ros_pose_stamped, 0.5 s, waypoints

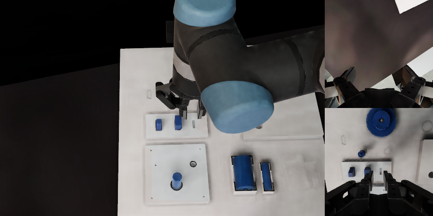R 532 -138 65, -1 0 -100, -29 -96 0, 20. L 323 246 308, -1 -2 -100, -66 -75 2, 85. Camera 186 35 789, 45 -15 -88, -32 -95 0
right_pose: {position: {x: 0.5323, y: -0.1381, z: 0.0647}, orientation: {x: 0.989, y: -0.145, z: -0.004, w: 0.001}}
right_gripper: {position: 0.0202}
left_pose: {position: {x: 0.3231, y: 0.2458, z: 0.3078}, orientation: {x: 0.935, y: -0.354, z: 0.000, w: 0.010}}
left_gripper: {position: 0.0850}

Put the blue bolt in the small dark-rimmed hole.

right_pose: {position: {x: 0.5276, y: -0.3106, z: 0.0621}, orientation: {x: 0.989, y: -0.145, z: -0.001, w: 0.000}}
right_gripper: {position: 0.0262}
left_pose: {position: {x: 0.3231, y: 0.2458, z: 0.3077}, orientation: {x: 0.935, y: -0.354, z: 0.000, w: 0.010}}
